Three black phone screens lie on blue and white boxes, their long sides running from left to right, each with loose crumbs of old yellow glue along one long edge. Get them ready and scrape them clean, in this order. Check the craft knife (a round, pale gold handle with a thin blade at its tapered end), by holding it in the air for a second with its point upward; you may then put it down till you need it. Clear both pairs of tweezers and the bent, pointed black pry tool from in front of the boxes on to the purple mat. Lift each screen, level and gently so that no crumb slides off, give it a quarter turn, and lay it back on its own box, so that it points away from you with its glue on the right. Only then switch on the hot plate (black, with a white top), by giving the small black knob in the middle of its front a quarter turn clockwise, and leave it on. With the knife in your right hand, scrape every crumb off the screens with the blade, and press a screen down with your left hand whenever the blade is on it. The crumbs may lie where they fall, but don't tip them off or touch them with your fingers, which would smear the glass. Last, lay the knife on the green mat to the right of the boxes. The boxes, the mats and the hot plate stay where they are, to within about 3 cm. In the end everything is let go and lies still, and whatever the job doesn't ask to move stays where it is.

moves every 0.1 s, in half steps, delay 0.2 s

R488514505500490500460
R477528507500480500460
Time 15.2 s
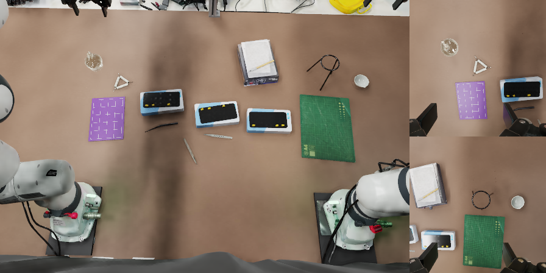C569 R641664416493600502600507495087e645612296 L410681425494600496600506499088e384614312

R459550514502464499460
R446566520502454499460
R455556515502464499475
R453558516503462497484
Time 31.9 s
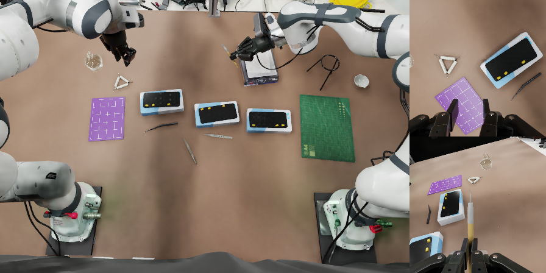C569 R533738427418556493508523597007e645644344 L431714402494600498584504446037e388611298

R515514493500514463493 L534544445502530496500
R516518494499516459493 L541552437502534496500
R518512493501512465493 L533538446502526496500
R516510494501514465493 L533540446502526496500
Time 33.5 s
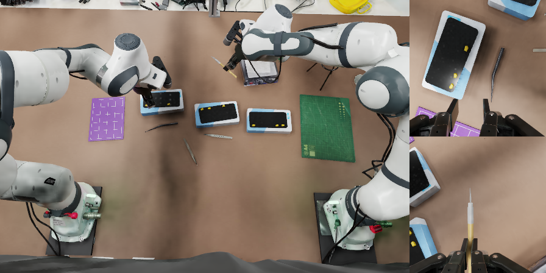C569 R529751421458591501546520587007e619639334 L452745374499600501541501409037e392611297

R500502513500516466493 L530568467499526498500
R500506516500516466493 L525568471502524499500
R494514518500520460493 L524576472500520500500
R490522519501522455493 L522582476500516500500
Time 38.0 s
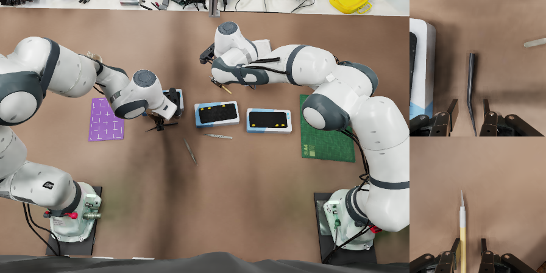C569 R527779420501600500568499573030e596662336 L458773366500600500524500403037e397619321

L491514492
L494512492
L495512491
L495512491
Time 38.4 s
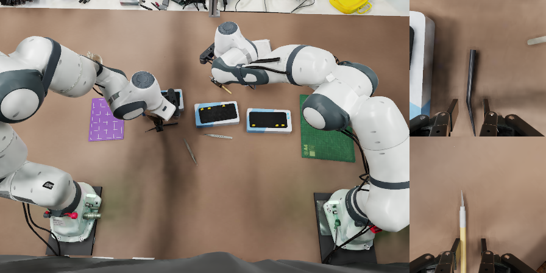C569 R527779420501600500568499573030e596662336 L457776365501600500525500403037e397620322

L498512491
L498512491
L498512491
L501512492
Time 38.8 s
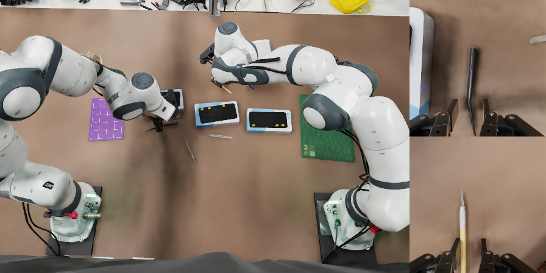C569 R527779420501600500568499573030e596662336 L456777365501600500526500403037e397621323

L501512492
L501512492
L502512493
L502512493
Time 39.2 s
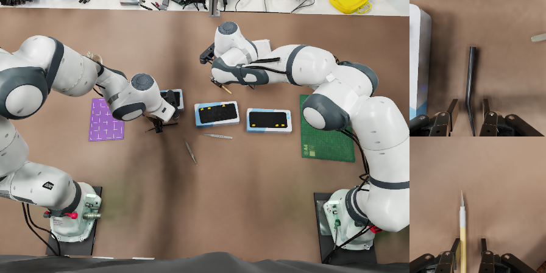C569 R527779420501600500568499573030e596662336 L456778365501600500526500403037e398621324

L502512493
L502516493
L500500500
hold
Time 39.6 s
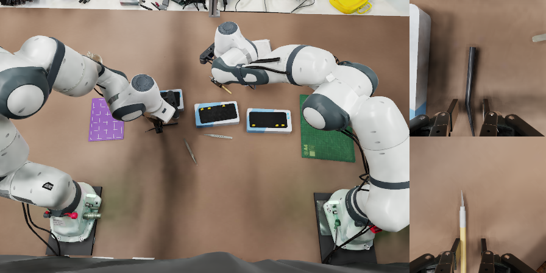C569 R527779420501600500568499573030e596662336 L456779365501600501526501403037e398622325

hold
hold
hold
hold
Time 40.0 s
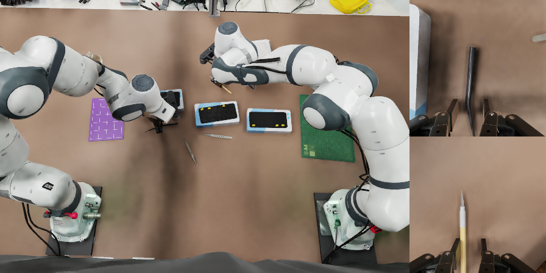C569 R527779420501600500568499573030e596662336 L456778365501600501525501403037e398622325

hold
L499500498500500500464
L500500497500500500464
L500500497500500500464
